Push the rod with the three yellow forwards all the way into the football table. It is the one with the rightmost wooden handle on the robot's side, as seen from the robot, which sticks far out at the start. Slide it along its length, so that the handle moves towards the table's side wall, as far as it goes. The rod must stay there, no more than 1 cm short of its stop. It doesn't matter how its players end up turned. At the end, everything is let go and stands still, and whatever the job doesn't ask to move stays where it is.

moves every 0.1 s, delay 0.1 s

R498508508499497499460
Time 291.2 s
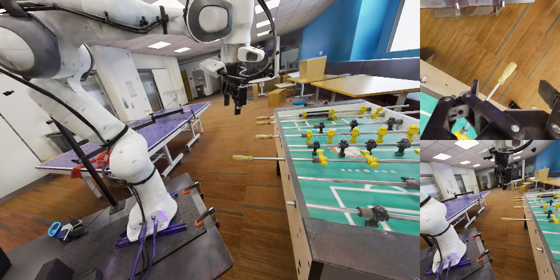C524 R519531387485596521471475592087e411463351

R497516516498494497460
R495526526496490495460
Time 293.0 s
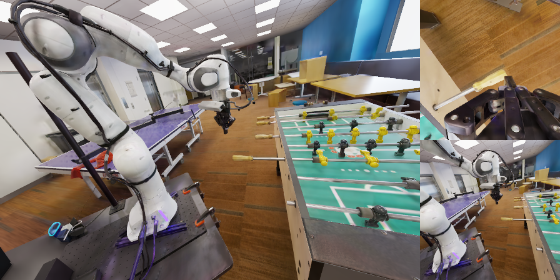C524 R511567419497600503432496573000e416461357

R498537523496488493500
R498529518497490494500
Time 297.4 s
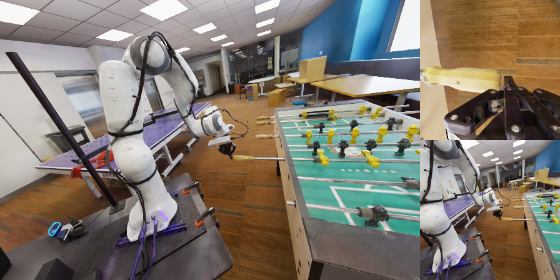C524 R516620439522597492409524533000e451472386

R543502483
R544502483
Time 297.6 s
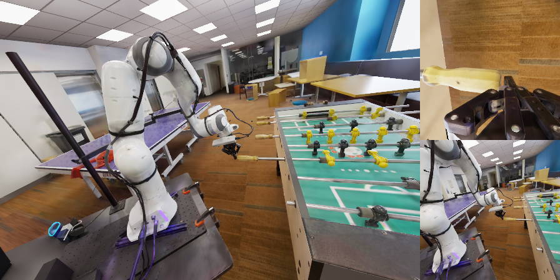C524 R522620437522597492409524533000e454473386

R540502484
R538502485
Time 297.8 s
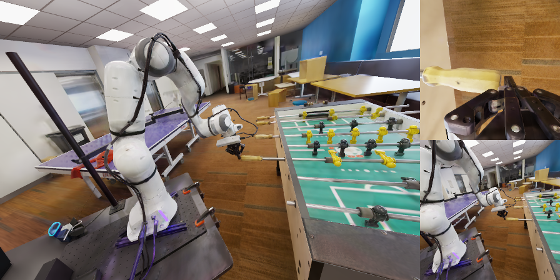C524 R528620435522597492409524533000e456474386

R534502486
R529502488
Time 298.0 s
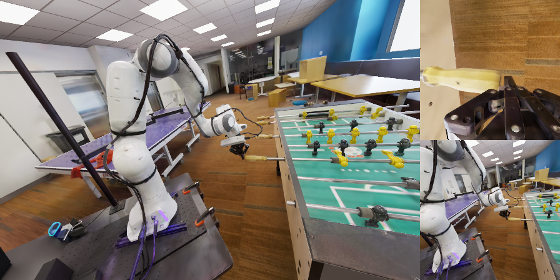C524 R534620433522597492409524533000e458475385

R525501489
R520501491
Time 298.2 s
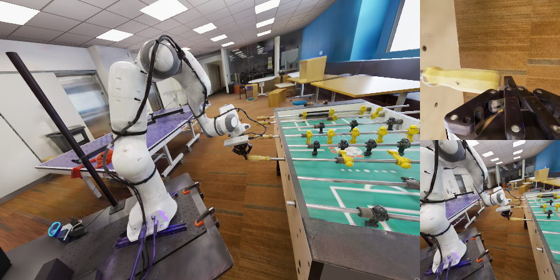C524 R538620432523597492409524533000e460476385

R517501492
R512501494
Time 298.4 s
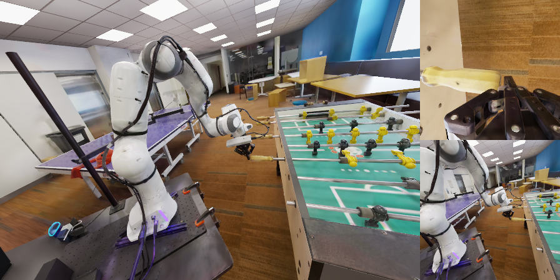C524 R541621431523597492409524533000e462477385

R510500494
R510500494
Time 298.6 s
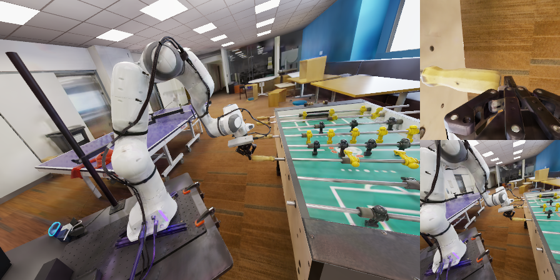C524 R543621430523597492409524533000e462477385

R510499494
R511499493
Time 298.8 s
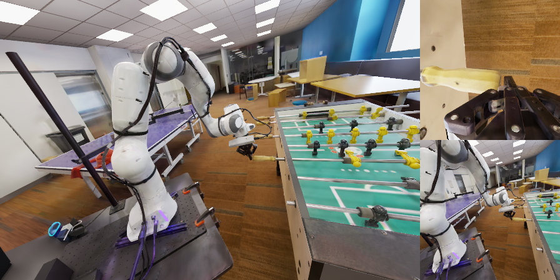C524 R544621430523597493409524533000e463478385

R511499493
R511499493
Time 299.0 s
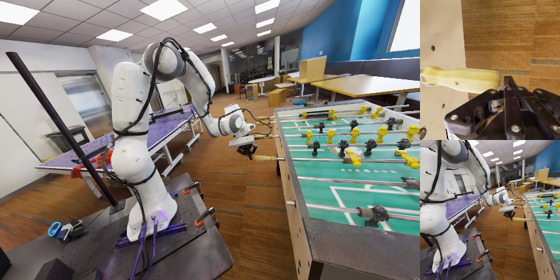C524 R544621430523597493409524533000e463478385

R511498493
R511498493
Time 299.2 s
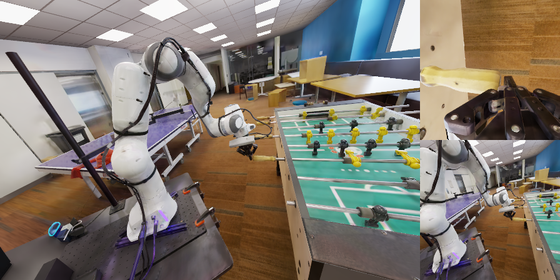C524 R544621430522597493409524533000e463478385

R511498493
R511498492
R511498493
R511497493
R511498492
R498499499499501502540
R484500506499501502540
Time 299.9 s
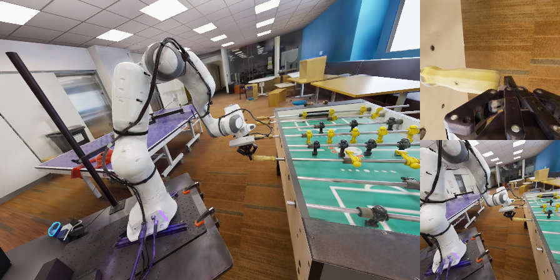C524 R544621430522597493409523533001e463478385

R484500506499501502540
R474493508499501502540
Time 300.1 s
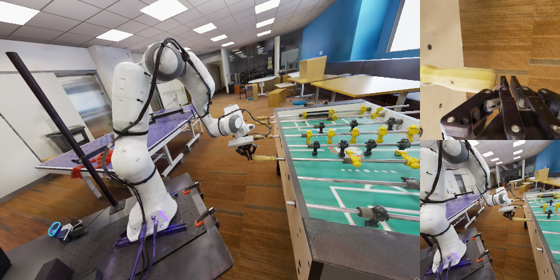C524 R542622431522597493408523533015e463478386

R464488508499501502540
R464486506499501502540
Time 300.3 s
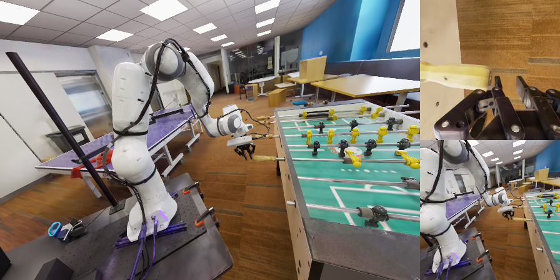C524 R540622434522597493408523533032e462478386

R460470505499501501540
R459456503499501501540
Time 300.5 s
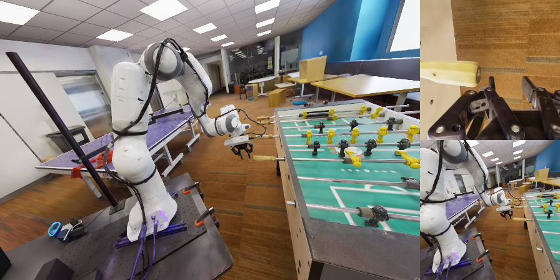C524 R536621436522597494408522533049e460477387

R463441499498501501534
R466431496498501502526
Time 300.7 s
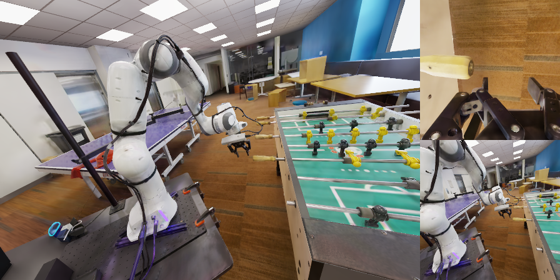C524 R533617438522597494408523533066e457474386

R472445492498501502517
R477464489498500502509
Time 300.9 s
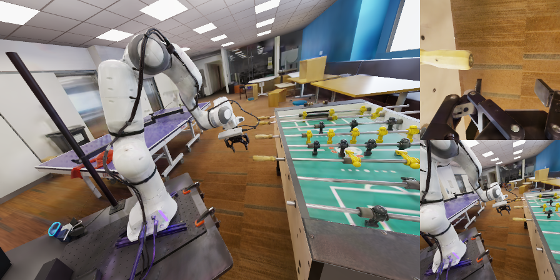C524 R531608440523597494409524534082e451470383

R480483488498499503500
R482495489498499504500
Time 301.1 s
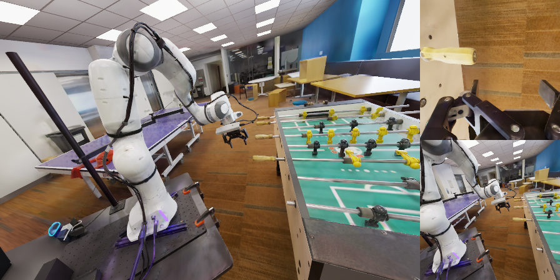C524 R530602439524597494409525535087e447468380

R484498491498499504500
R486498492498499504500
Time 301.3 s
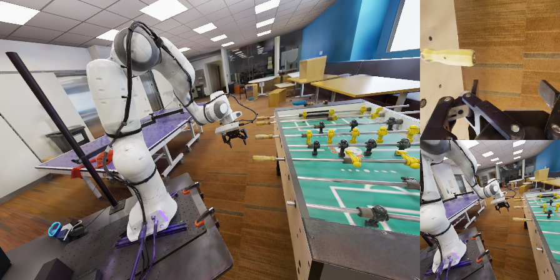C524 R529602439523597493409524534087e446468380

R489496493499499503500
R493495495
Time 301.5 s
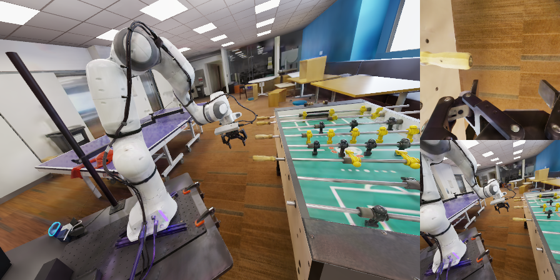C524 R527603438521597493409523534087e445467379

R496495496
R499497497
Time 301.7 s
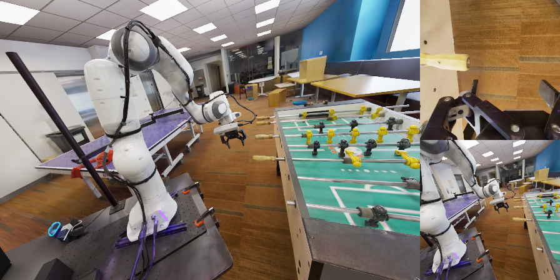C524 R525602437520598492408522533087e444467379

hold
hold
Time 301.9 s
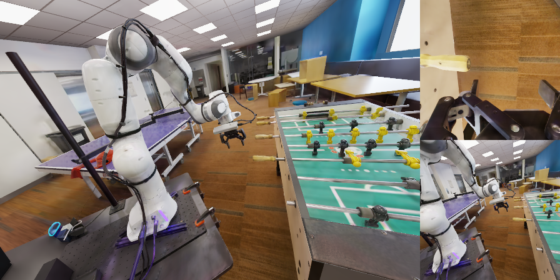C524 R525601437520598492408522533087e443466378

R501502501
R501502502
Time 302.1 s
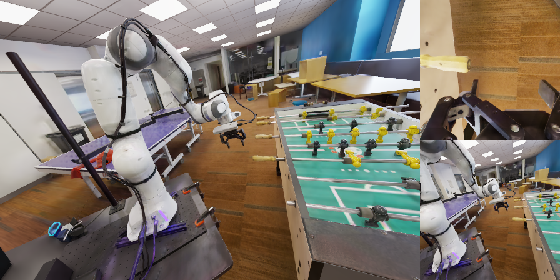C524 R525601436520598492408522533087e443466378

R501502502
R501502502
R502502502
R502502502
R502502502
R502502502
R502502502
R502501502
R502501502
R502500502
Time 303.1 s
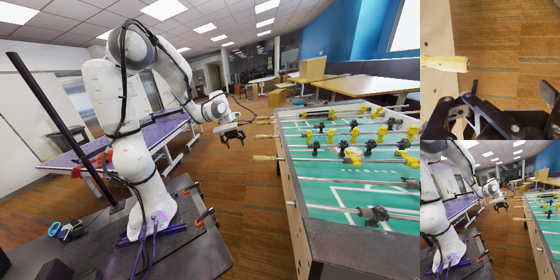C524 R525601436520598492408522533087e443466378

R502500502
R502500502
R502500502
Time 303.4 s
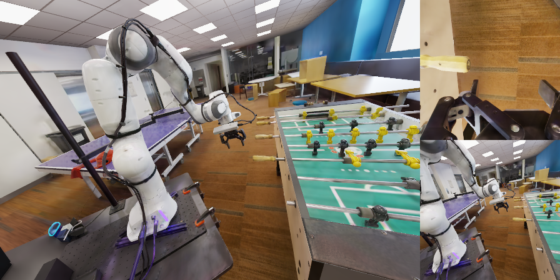C524 R525601436520598492408522533087e444466378

hold
hold
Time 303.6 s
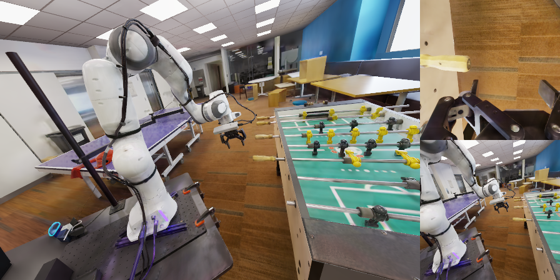C524 R525601437520598492408522533087e444467378

hold
hold
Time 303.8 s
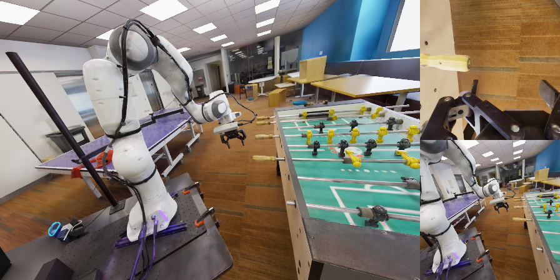C524 R525601437520598492408522533087e444467378

hold
hold
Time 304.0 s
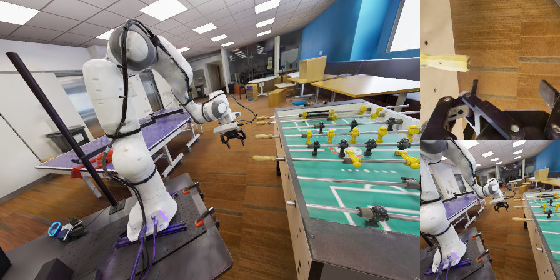C524 R525601437520598492408522533087e444467378

hold
hold
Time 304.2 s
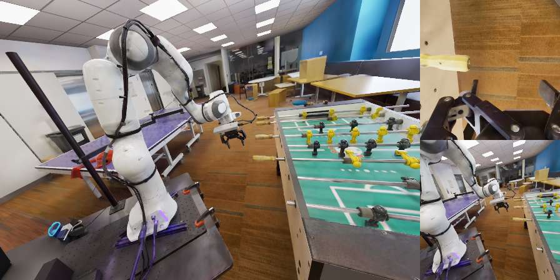C524 R525601437520598492408522533087e444467378

hold
hold
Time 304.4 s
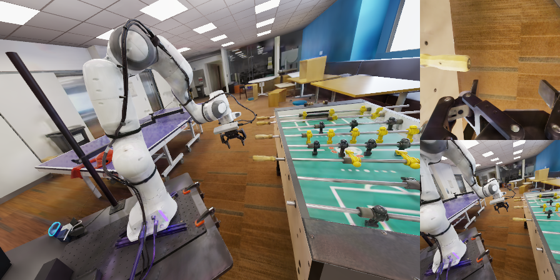C524 R525601437520598492408522533087e444467378

hold
hold
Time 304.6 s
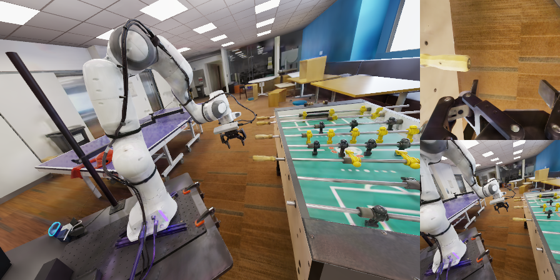C524 R525601437520598492408522533087e444467378

hold
hold
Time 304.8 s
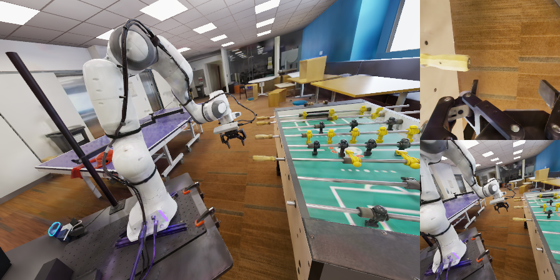C524 R526601437520598493408522533087e444467378

done
